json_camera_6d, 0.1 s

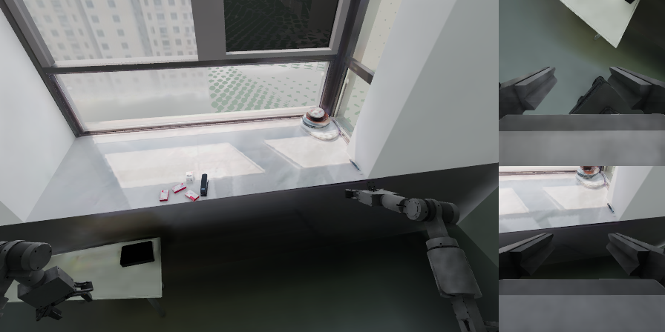R 442 105 977, 0 -3 100, 100 -2 0, 74. L -564 457 769, -1 74 67, 81 -39 44, 74. Base. Camera 970, 1 -74 -68
{"right": {"position": [0.442, 0.105, 0.977], "rotation": [-0.024, -0.999, -0.032, 1.000, -0.025, 0.004], "gripper": 0.074}, "left": {"position": [-0.564, 0.457, 0.769], "rotation": [-0.584, -0.548, 0.599, 0.812, -0.387, 0.437], "gripper": 0.074}, "base": [0.000, 0.000, 0.000]}

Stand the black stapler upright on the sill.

{"right": {"position": [0.443, 0.105, 0.977], "rotation": [-0.023, -0.999, -0.034, 1.000, -0.023, 0.003], "gripper": 0.074}, "left": {"position": [-0.564, 0.457, 0.769], "rotation": [-0.584, -0.548, 0.599, 0.812, -0.387, 0.437], "gripper": 0.074}, "base": [0.010, 0.003, -0.018]}
